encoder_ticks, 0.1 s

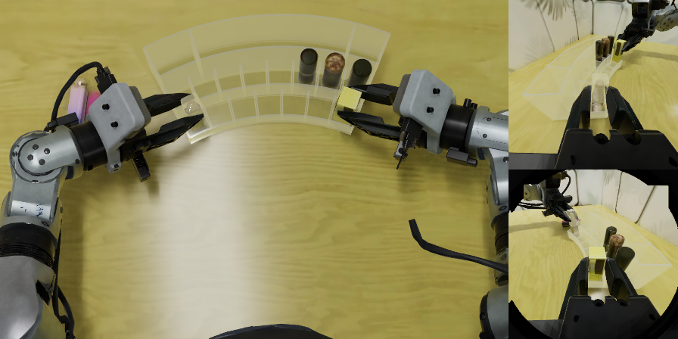R joints -44 -33 10 48 23 -15 69, 351 -123 66, 43 86 -29, 89 -45 -2, 21. L joints -63 39 -66 57 -63 -23 -60, 366 53 68, 29 -92 -27, -95 -31 0, 19. Camera 107 14 954, 20 -3 -98, -12 -99 0
1552,1671,2165,2590,2312,1881,2835,21,1332,2487,1300,2695,1328,1792,1364,19

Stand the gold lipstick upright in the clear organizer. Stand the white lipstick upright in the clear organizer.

1549,1671,2166,2590,2312,1881,2840,0,1330,2481,1297,2707,1330,1791,1351,0
